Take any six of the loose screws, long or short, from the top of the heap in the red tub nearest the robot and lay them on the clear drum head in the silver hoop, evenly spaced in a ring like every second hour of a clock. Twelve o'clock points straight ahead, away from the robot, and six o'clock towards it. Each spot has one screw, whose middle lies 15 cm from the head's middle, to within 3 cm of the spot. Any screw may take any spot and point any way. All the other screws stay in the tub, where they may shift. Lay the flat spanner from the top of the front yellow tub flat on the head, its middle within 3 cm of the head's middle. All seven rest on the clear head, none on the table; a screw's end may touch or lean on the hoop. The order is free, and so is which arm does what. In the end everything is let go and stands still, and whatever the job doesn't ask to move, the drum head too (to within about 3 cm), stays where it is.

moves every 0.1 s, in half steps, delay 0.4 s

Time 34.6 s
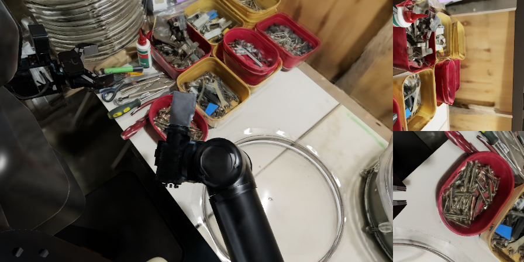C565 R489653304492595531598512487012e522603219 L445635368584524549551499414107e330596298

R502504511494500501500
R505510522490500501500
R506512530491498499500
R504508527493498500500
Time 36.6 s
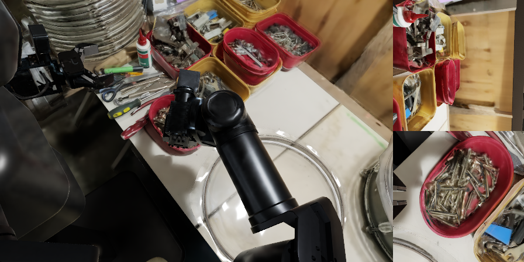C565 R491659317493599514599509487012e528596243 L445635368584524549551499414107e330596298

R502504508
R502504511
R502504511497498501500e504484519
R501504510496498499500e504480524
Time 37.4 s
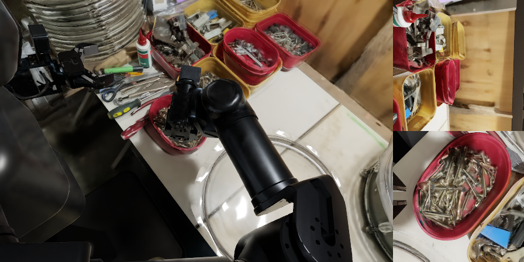C565 R492660320493599509599508487012e529592249 L445635368584524549551499414107e330596298

hold
R500502507507502507500
R500504514514504512500
R504506512515506510500
R502506508513504509500
R500504507512504510500
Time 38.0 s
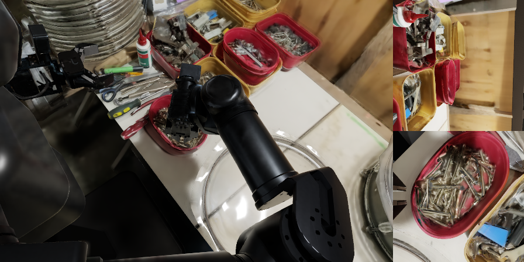C565 R492660322492599510599510487012e529592250 L445635368584524549551499414107e330596298

R500504507511504509500
R500504507512504508500
R499504509512504508500
R500504507511502509500
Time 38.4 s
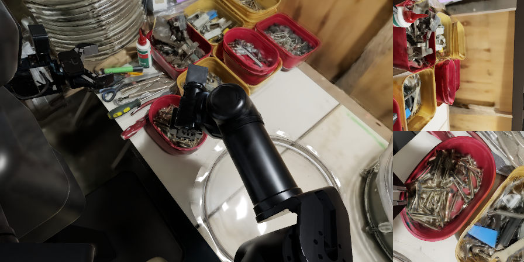C565 R493661324487597520598516486012e529594246 L445635368584524549551499414107e330596298

R501504506507502507500
R504502505508504505500
R500502507512504508500
R500504507512502508500
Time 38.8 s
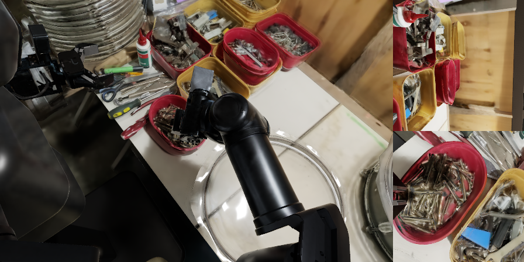C565 R493662326482594528596523485012e528596241 L445635368584524549551499414107e330596298

R500504507509502508500
R502504508511504509500
R503504507510504507500
hold
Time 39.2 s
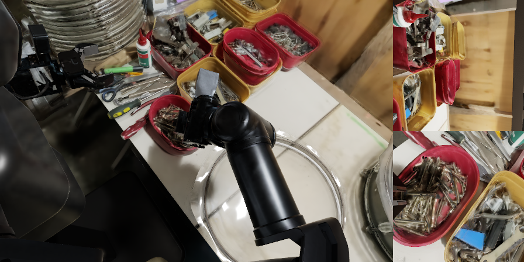C565 R493663328478591535595529485012e527598237 L445635368584524549551499414107e330596298

hold
hold
hold
R498510506
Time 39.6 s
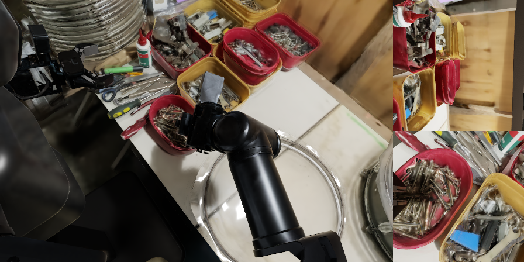C565 R494663330474587541593534486012e527599234 L445635368584524549551499414107e330596298

R495520511
R491526513
R490528512
R491528511
R490526508
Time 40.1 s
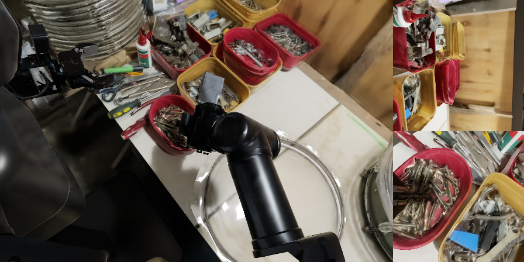C565 R494664331474587542593534486012e526600234 L445635368584524549551499414107e330596298

R491524506
R492522504
R492520504
R492518504
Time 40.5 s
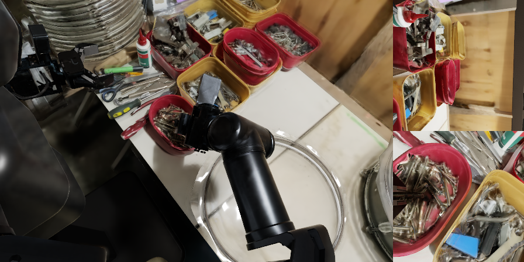C565 R492669333474587542593534486012e525602237 L445635368584524549551499414107e330596298

R494516506
R495514504
R495514504
R494514501
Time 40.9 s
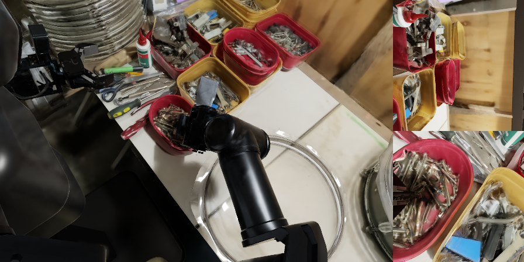C565 R491673334474587542593534486012e524604238 L445635368584524549551499414107e330596298

R494512498
R494512498
R496512499
R496512499
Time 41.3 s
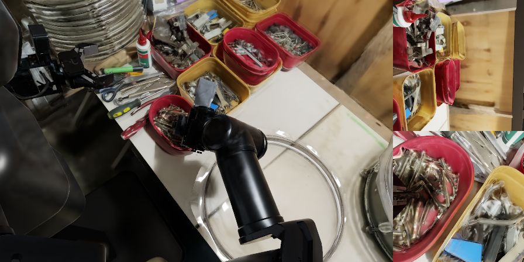C565 R490676335474587542593534486012e523605239 L445635368584524549551499414107e330596298

R496512499
R496508499e491512499
R495508497e492512497
R495510497
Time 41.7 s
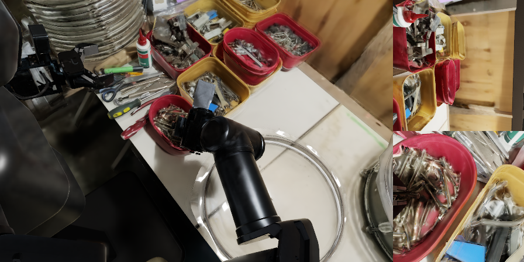C565 R490677335474587542593534486012e522606239 L445635368584524549551499414107e330596298

R498512496
R498510496
R498508496500500500488
R498506499500500500488
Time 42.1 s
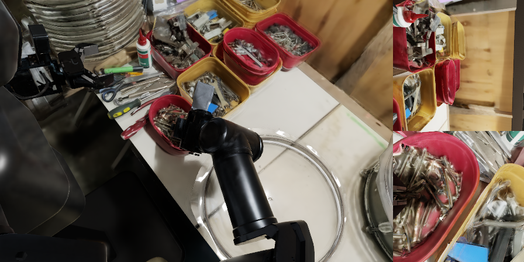C565 R489679335474587542593534486012e521607239 L445635368584524549551499414107e330596298

R498502499500500500495
hold
hold
hold
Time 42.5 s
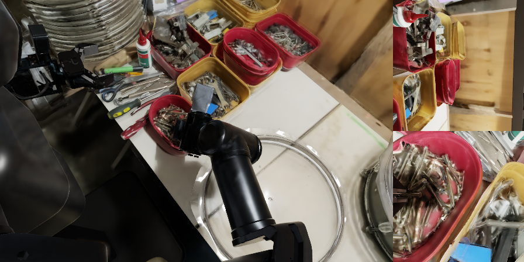C565 R489680334474587542593534486005e521608239 L445635368584524549551499414107e330596298

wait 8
R500490500
R500478500
R502478501
R506474506
R506470506
R506462509
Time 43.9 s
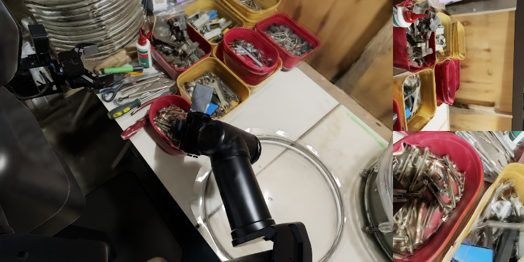C565 R488679334474587541593535486004e521608239 L445635368584524549551499414107e330596298

R507462507
R506474506
R506474506
R504470505
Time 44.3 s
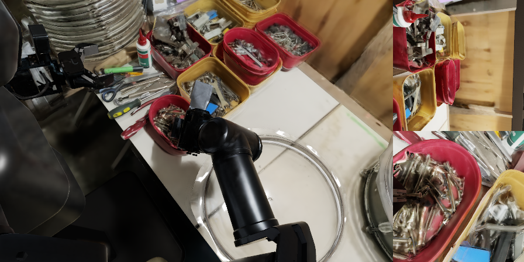C565 R488675334474587541593535486004e522607238 L445635368584524549551499414107e330596298

R506464509
R507462507
R507462507
R506462506e502496504
